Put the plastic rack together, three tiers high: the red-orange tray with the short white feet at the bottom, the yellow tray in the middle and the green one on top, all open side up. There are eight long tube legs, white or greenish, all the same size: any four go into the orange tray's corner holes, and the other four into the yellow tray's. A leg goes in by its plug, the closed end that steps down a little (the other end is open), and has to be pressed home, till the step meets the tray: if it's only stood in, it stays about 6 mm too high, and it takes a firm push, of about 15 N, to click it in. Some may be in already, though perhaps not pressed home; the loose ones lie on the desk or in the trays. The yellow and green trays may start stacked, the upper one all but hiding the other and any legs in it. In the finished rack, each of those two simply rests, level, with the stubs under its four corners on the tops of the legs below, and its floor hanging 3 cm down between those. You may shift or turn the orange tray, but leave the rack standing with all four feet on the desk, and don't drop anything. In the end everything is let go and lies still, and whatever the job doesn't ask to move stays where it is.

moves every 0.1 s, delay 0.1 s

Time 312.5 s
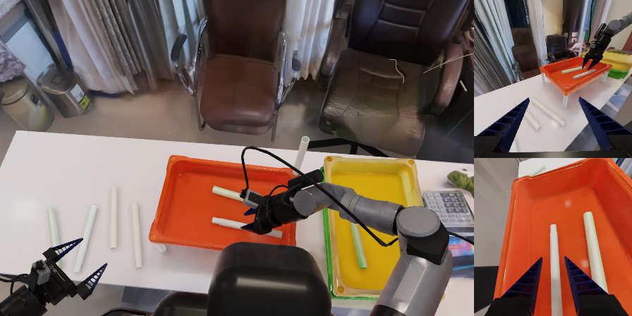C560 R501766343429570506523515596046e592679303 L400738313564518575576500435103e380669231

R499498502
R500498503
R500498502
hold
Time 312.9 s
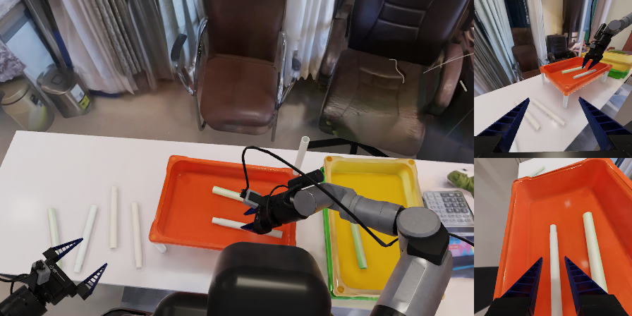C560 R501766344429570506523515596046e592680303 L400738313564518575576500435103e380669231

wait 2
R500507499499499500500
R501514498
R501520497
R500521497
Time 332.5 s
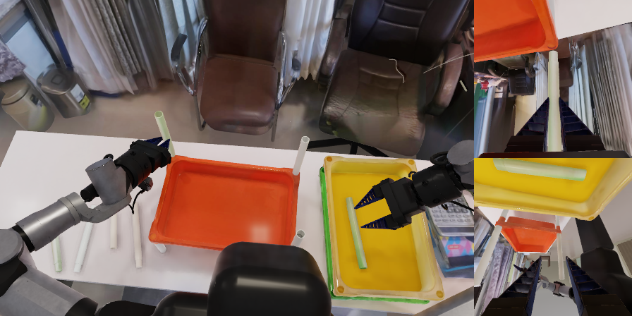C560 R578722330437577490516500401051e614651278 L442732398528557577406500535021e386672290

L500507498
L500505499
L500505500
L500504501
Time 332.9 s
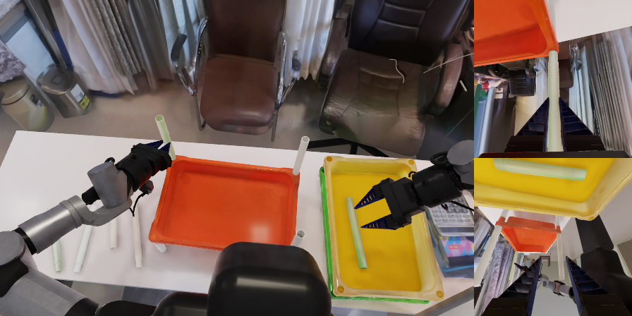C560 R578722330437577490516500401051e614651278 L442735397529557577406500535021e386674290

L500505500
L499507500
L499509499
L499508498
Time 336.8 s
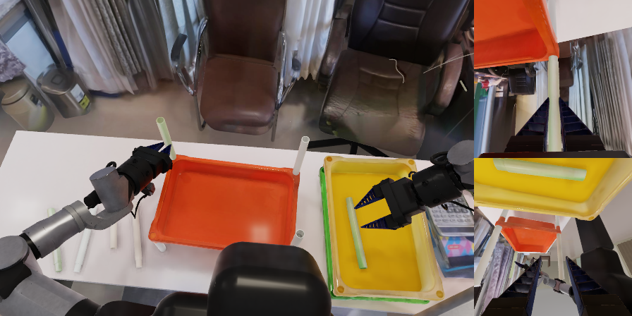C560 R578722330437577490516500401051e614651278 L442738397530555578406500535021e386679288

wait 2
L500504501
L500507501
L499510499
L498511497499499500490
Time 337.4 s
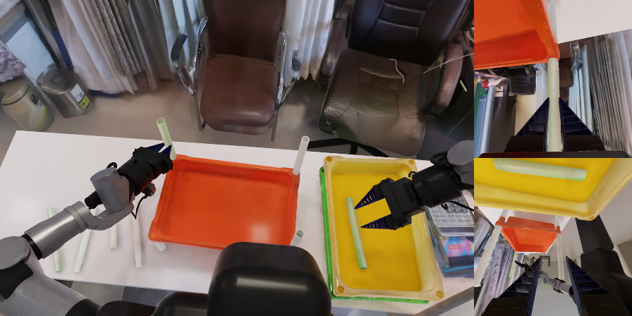C560 R578722330437577490516500401051e614651278 L442740398530554579406501535021e386681288

L497513495
L497514494
L496513496
L496509499
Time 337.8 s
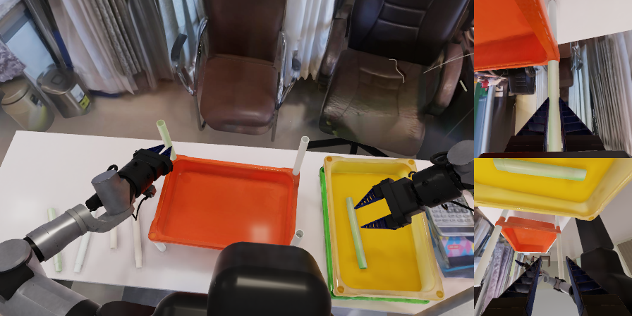C560 R578722330437577490516500401051e614651278 L442741397530554579406501535021e386683288

L498510499
L500510499
L500510497
L501510494
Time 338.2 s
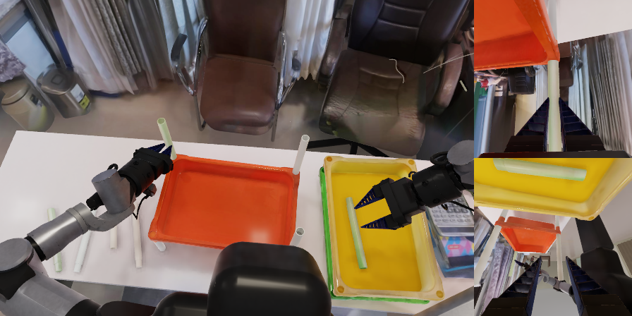C560 R578722330437577490516500401051e614651278 L442741398530553579406501535021e386683288

L499510494
L497510495
L497510495
L498510495497500501490
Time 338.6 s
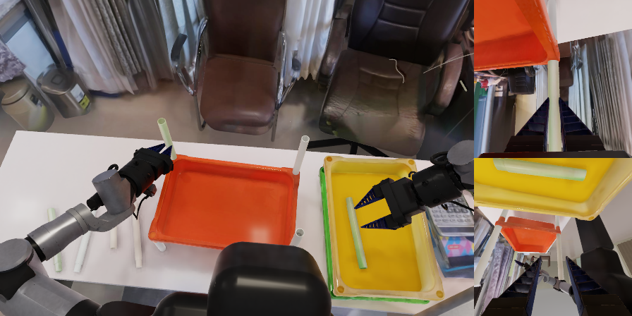C560 R578722330437577490516500401051e614651278 L442741398530553579406501535021e386683288

L498510496497500501490
L498510496
L497510496
L497510495
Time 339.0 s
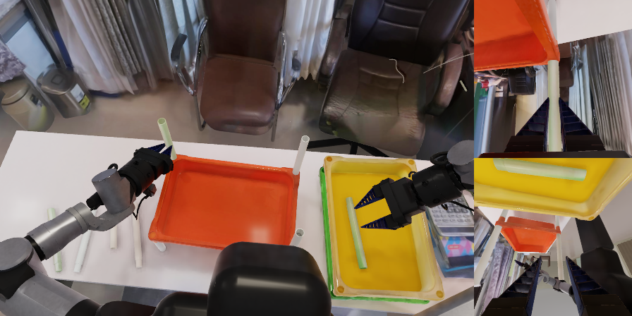C560 R578722330437577490516500401051e614651278 L442741398530554579406500535021e386682288

L497510495
L497510495
L498510495
L498510495
L497510495
L497510496
L497510496
L497509494
L496509492
L495509494497499500490
L494509496497499500490
L496509499
L498509501
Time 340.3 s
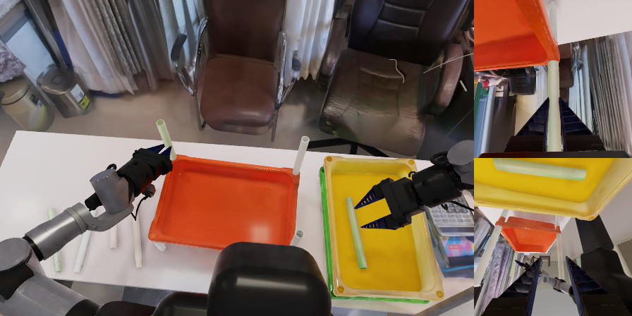C560 R578722330437577490516500401051e614651278 L442741397530555578406501535021e386682288

L500509499
L502509496
L500509493
L498509492
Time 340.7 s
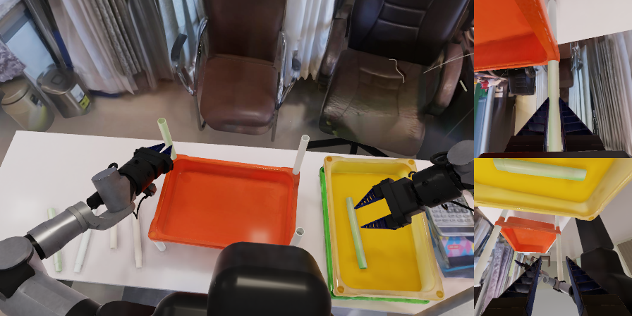C560 R578722330437577490516500401051e614651278 L442741398529555578406500535021e387682289

L498509494
L497509496
L497509496
L498509496
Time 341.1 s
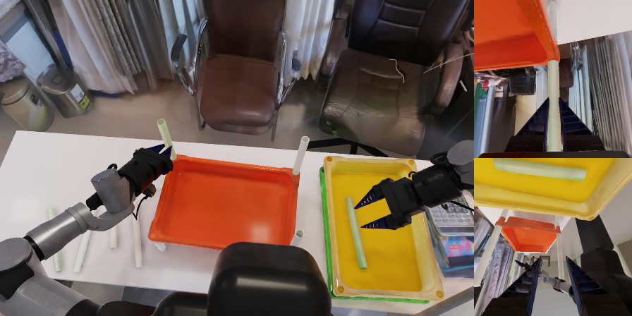C560 R578722330437577490516500401051e614651278 L442741398530555578406501535021e386682288

L498509496
L498509496
L498509496
L498509496
L498509496
L498509496
L498509496
L498509496
L498509496
L498509496
L498509496
L497509495
L497509493
L496509494
L494509497
L496509500
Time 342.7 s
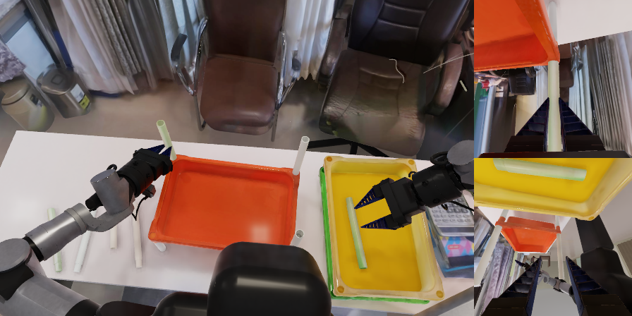C560 R578722330437577490516500401051e614651278 L442741397530555578406501535021e386682288

L497509502
L500509499
L503509496
L501509493
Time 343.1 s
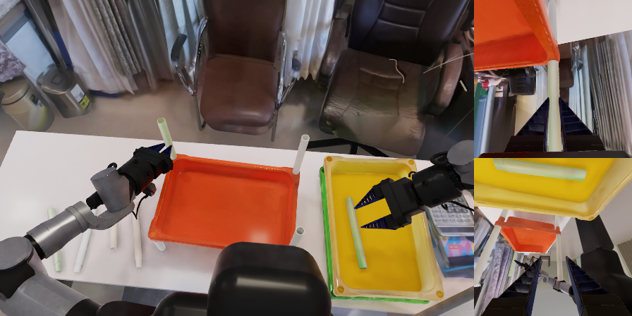C560 R578722330437577490516500401051e614651278 L442741398530555578406501535021e387682289

L499509491
L498509493
L497509496
L497509497
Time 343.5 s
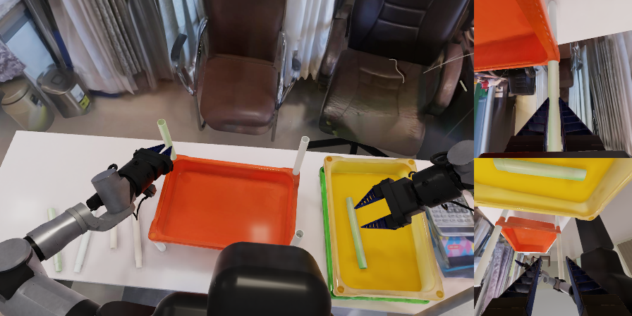C560 R578722330437577490516500401051e614651278 L442741398530555578406501535021e386683288

L498509496
L498509496
L498509496
L498509496
L498509496
L498509496
L498509496
L498509496
L498509496
L498509496
L498509496
L498509496
L499504498499499500490
L500499500500500500490
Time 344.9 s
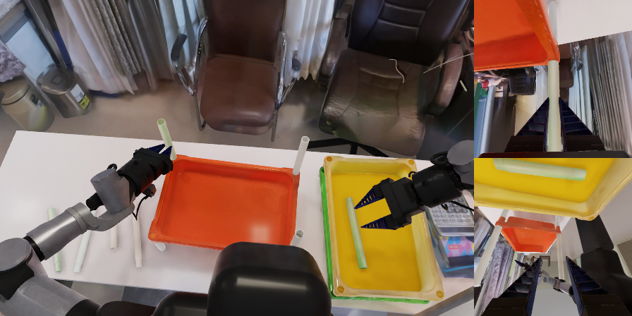C560 R578722330437577490516500401051e614651278 L442741398530555578406501535021e386682288

L500500500500500500532
L500501500500500500532
L500500500500500500524
L500500500500500500505
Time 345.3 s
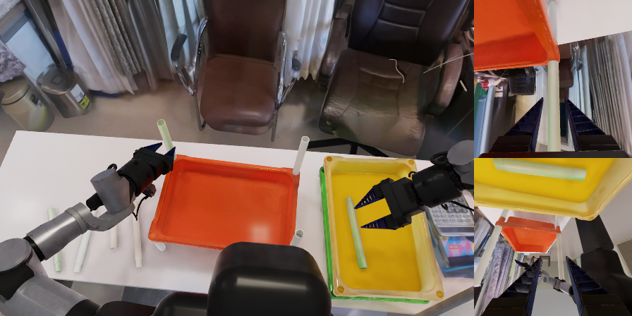C560 R578722330437577490516500401051e614651278 L442741398530555578406501535048e386683288

hold
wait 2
L498496493
L496492487
L491483476
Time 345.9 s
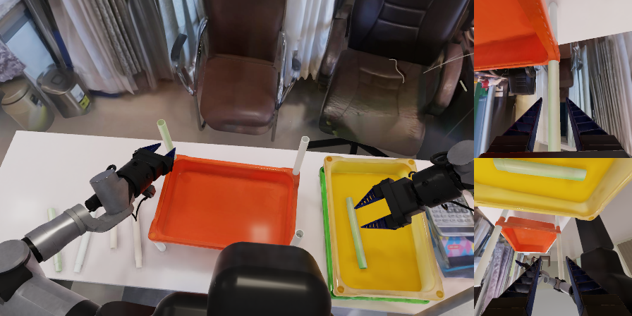C560 R578722330437577490516500401051e614651278 L442740396530555578406501535051e385681286

L489477466
L493483474499500501495
L498492485498500500495
L495497482492496500500
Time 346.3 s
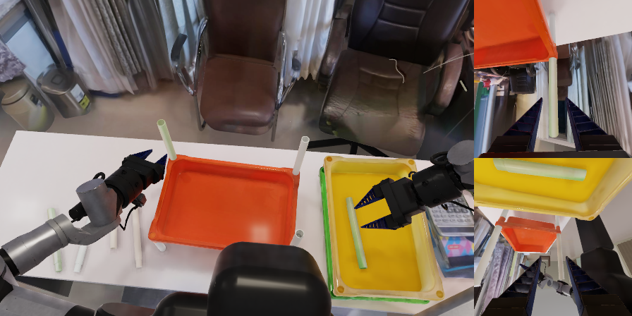C560 R578722330437577490516500401051e614651278 L438733386529555578406501534048e380672279

L491500475486492501500
L485508463481490501500
L479518454478488500500
L474527453477488500500
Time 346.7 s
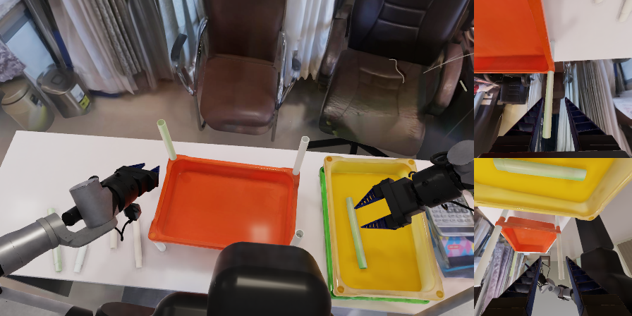C560 R578722330437577490516500401051e614651278 L431736373519573566402507520047e380661276

L473532454478489499500
L471536458479490498500
L469540459479490498500
L468543462480490497500
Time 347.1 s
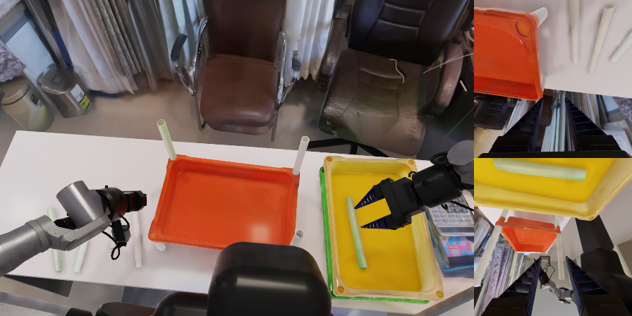C560 R578722330437577490516500401051e614651278 L420750355512590541401512501047e380657274

L470546464480491496500
L474550469478491495500
L478552474477492495500
L489548487486495497500
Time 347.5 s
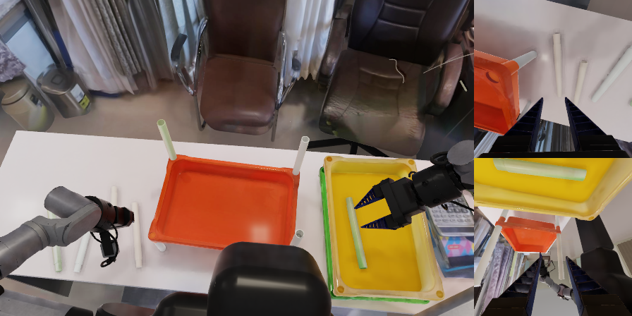C560 R578722330437577490516500401051e614651278 L408770340514598511402515485047e380666276

L499543499495497499500
L504530500
L502519500
L500508501
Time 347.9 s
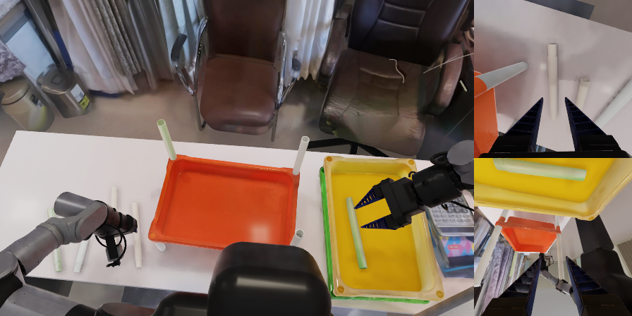C560 R578722330437577490516500401051e614651278 L408786339515599503403515480047e382680280

L500503500
hold
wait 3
L502507502
L504513503
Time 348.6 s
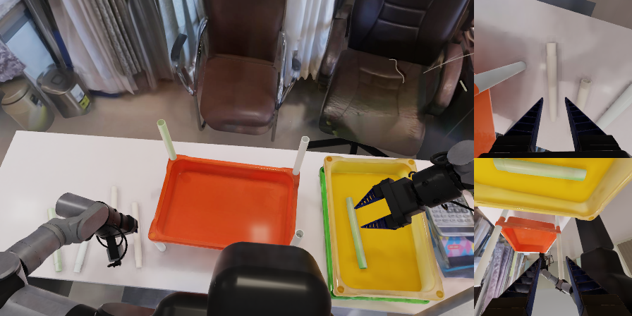C560 R578722330437577490516500401051e614651278 L408787339515599503403515480047e382682280

L504517503
L503518502
L502516501
L502512501
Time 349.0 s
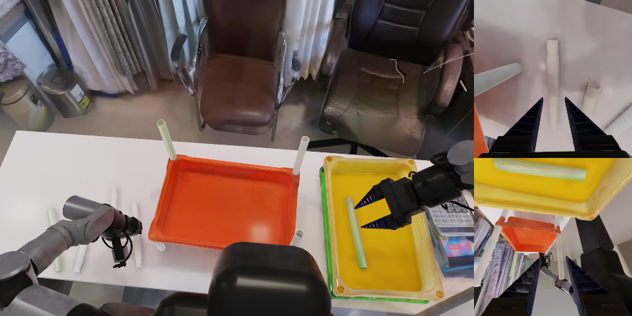C560 R578722330437577490516500401051e614651278 L409794340515599503403515480047e384687282

L500506501500500500460
L500502501500500500460
L500501501500500500469
L501501500500500499480
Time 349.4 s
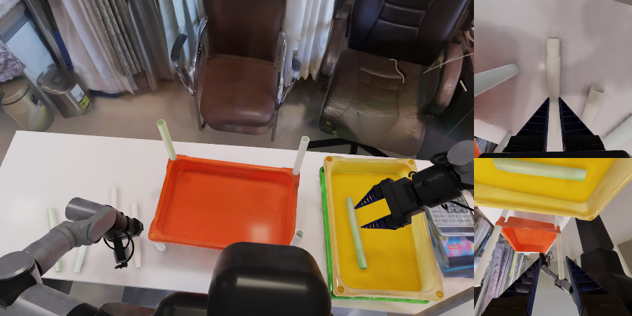C560 R578722330437577490516500401051e614651278 L409797340515599503403515480021e385689282

L501501500500500499480
L501501499500499500480
L500495499
L499489498
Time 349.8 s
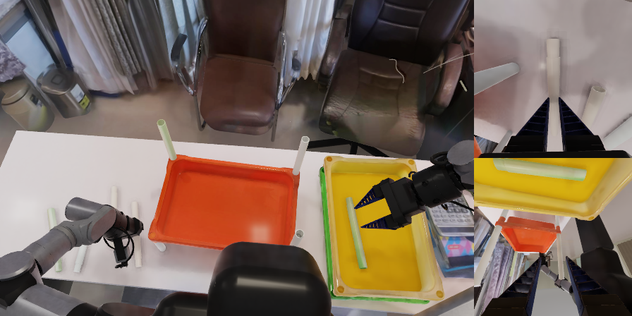C560 R578722330437577490516500401051e614651278 L410797340515599503403516480021e385688282

L496480499
L496475499
L496478500
L497484500
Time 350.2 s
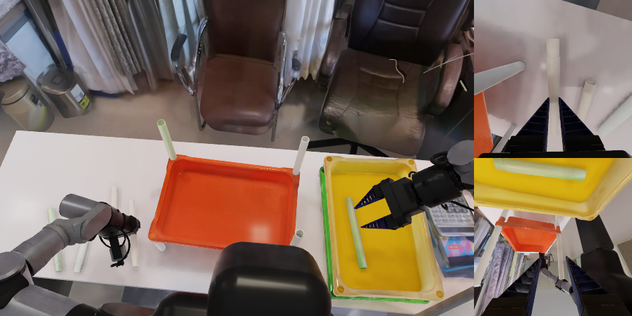C560 R578722330437577490516500401051e614651278 L409789340515599503403516480021e383684281

L499492499
L499497500
hold
hold
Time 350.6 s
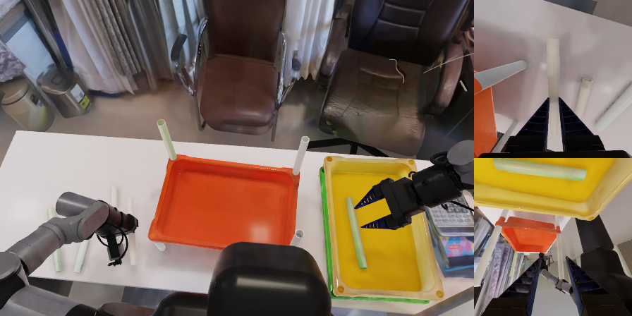C560 R578722330437577490516500401051e614651278 L408786339515599503403516480021e382680280

hold
L500492500
L500486500
L504475499508504499490
L507466497516508498490
L510463492518510498490
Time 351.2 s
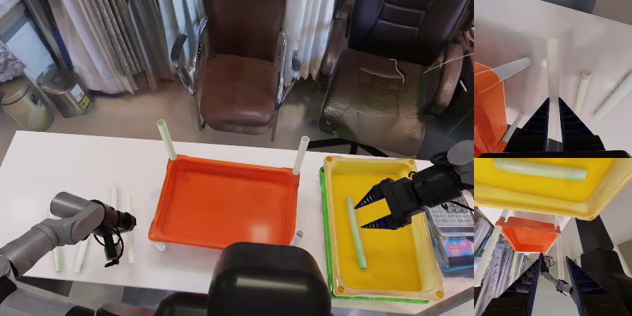C560 R578722330437577490516500401051e614651278 L409778340517598511403518484021e380673277

L513463490518510498490
L514465489518509497490
L514468488518509497490
L513471487518509497490
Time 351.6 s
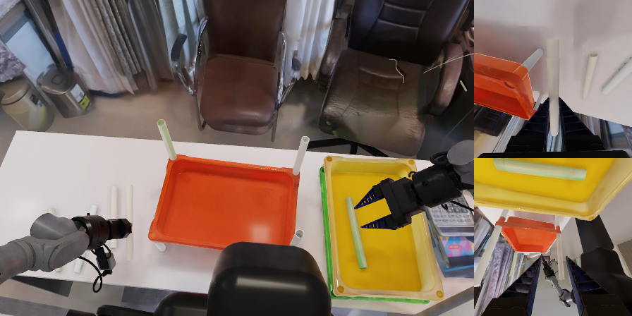C560 R578722330437577490516500401051e614651278 L413762338524590537403525504021e381649269

L514470487519509497490
L514469487521509497490
L515468488522509496490
L516468489524509495490
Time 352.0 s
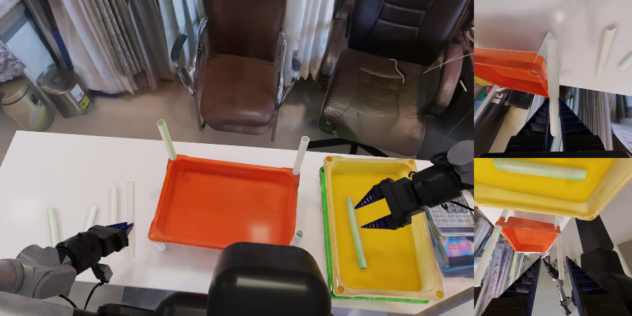C560 R578722330437577490516500401051e614651278 L419748335536572559407525526021e385638269

L515469490525510495490
L516474490526509494490
L514476493527508495490
L514481495526508495490
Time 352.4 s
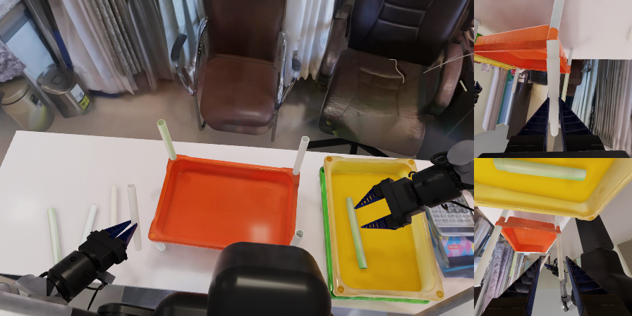C560 R578722330437577490516500401051e614651278 L427734331552541575415518549021e382644267

L513485498527509495490
L510494501524507495490
L508500505521505496490
L505503505513503498490
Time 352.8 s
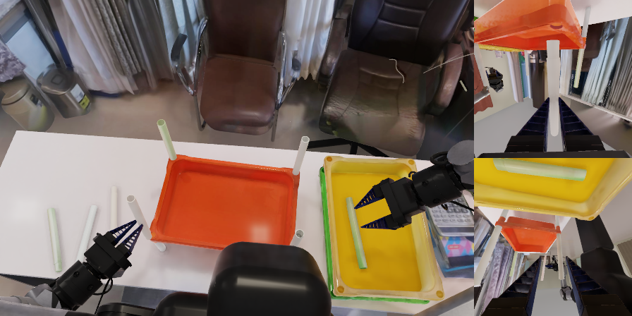C560 R578722330437577490516500401051e614651278 L432729330563508577422505563020e377662264

L502504505506501500490
L501501503
L501499501
hold
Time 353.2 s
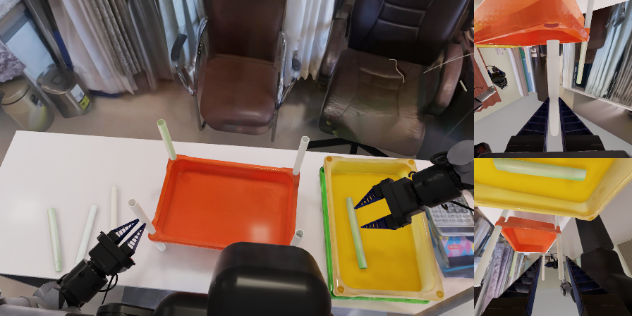C560 R578722330437577490516500401051e614651278 L433730331564501577423500564020e376671263

hold
L500504499
L499509497
L498509497
L498508498
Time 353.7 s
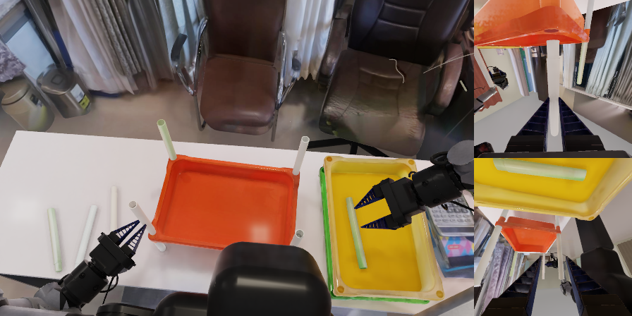C560 R578722330437577490516500401051e614651278 L433732331565500576424499565020e376673263

L499507498
L500506499
L500506499
L500507499
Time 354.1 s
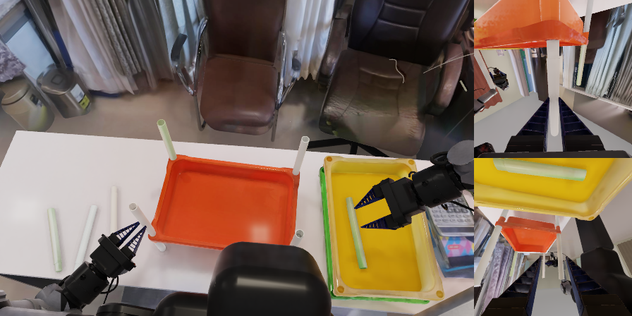C560 R578722330437577490516500401051e614651278 L433735330565500576424499565020e377676262

L500507499
L500508499
L500508499
L499507499
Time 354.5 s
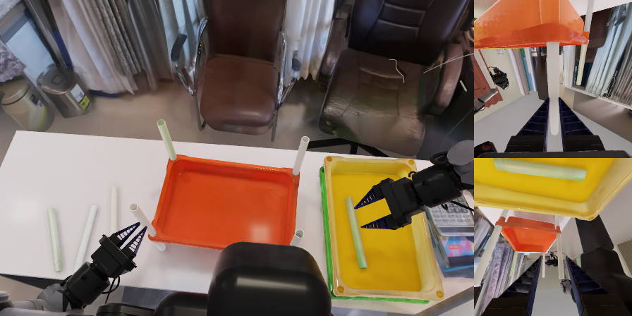C560 R578722330437577490516500401051e614651278 L433735331565498576424499565020e377678262

L499507498497500501490
L499507498497500501490
L499507498
L499507498
L499507498
L499507498
L499507498
L499507498
L499507498
L499507498
L499507498
L499504498
L499500498
L499497498
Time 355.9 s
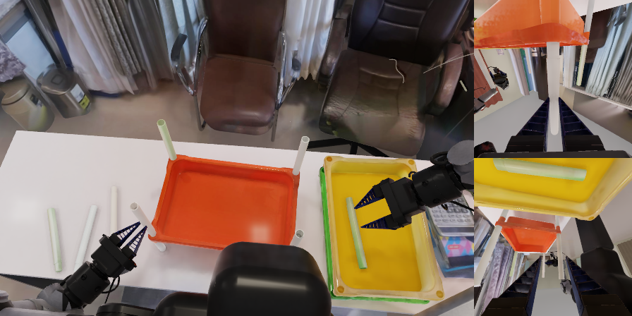C560 R578722330437577490516500401051e614651278 L433735331565499576424500565020e377677262

L500495499
L500496500
hold
hold
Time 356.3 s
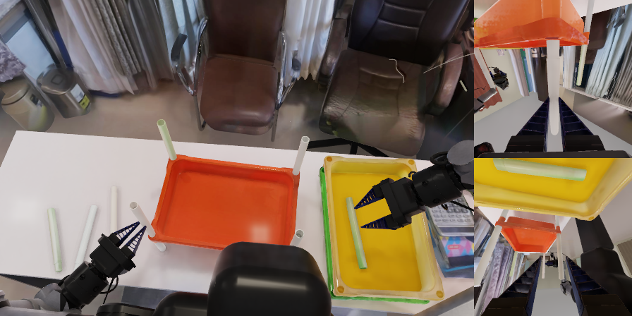C560 R578722330437577490516500401051e614651278 L433734330565500576424500565020e377675262

hold
L500501500501500499490
L500503500
L500504500
L500504500
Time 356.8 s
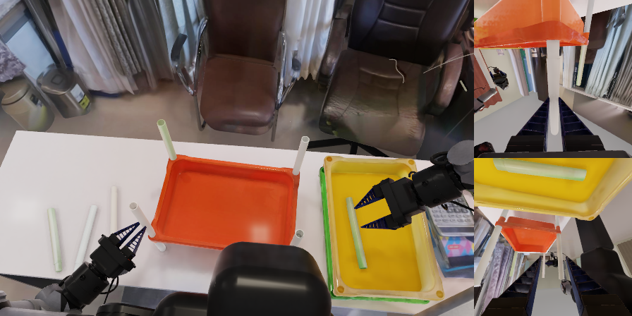C560 R578722330437577490516500401051e614651278 L432735330565500576424500565020e377676262

L500505500
L501505500
L501505500
L501505500
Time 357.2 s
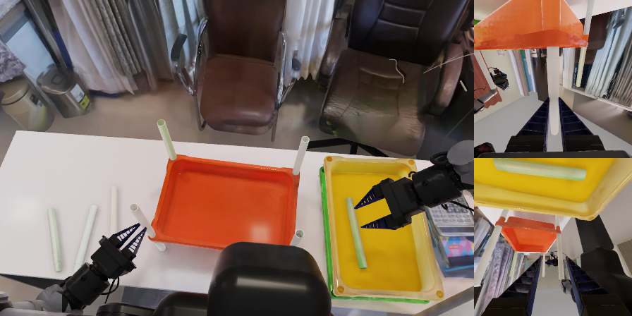C560 R578722330437577490516500401051e614651278 L432737330565499576424500565020e377678262

L500503501
hold
hold
hold
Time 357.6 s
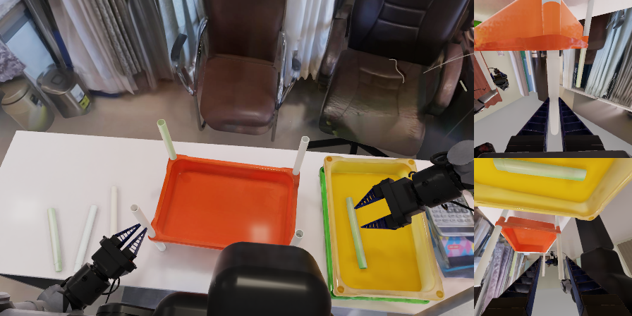C560 R578722330437577490516500401051e614651278 L432738330565499576424500565020e377679261

L501504500
L501507500
L499508499
L499509499
L498511498
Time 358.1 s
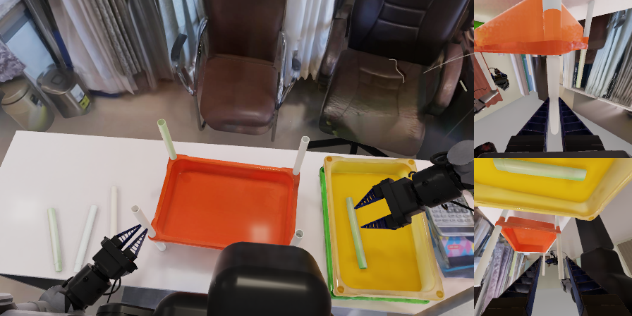C560 R578722330437577490516500401051e614651278 L432739330565498576424500565020e377682261

L497512497498500501490
L497509499
L497508501
L500508501
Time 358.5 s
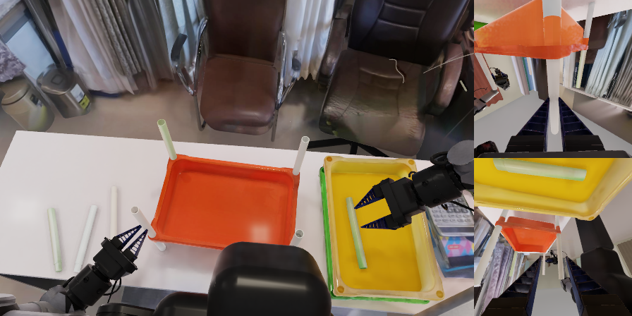C560 R578722330437577490516500401051e614651278 L432741330565497576424500565020e378684261

L502507501
L502507498498499502490
L501507495
L499508496
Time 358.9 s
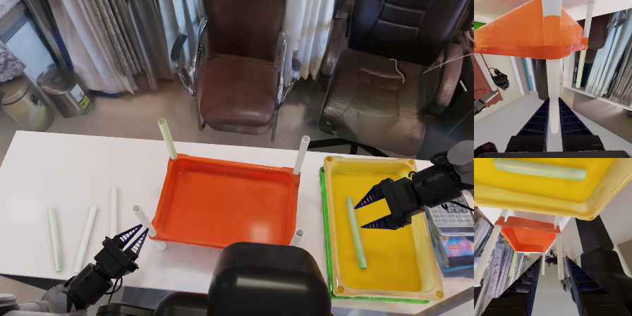C560 R578722330437577490516500401051e614651278 L433741331565497576424500565020e378684261

L497508498
L497507498
L498507498
L498507498
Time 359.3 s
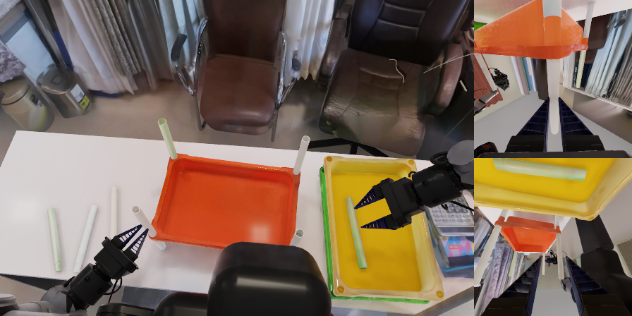C560 R578722330437577490516500401051e614651278 L432741331565497576424500565020e378684261

L498507498
L498507498
L498507498
L498507498
L498507498
L498507498
L498507498
L498507498
L498507498
L498507498
R501499501501499499500 L499503499499500501490
R503499502502498498500 L500499500500500500490
R503501504508494495500 L500500500500500500532
R502504505513490491500 L500500500500500500532
R497508507517487488500 L495501494500500500525
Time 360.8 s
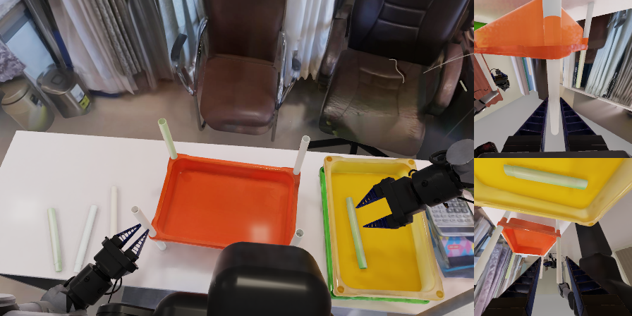C560 R579723331442581492522506403051e614650277 L432740331565497576424500565036e378684261

R495512508519484486500 L490501487500500500506
R492513507519483485500 L480502475
R491514508519483484500 L473503465
R489515507518483484500 L476504474498500502500
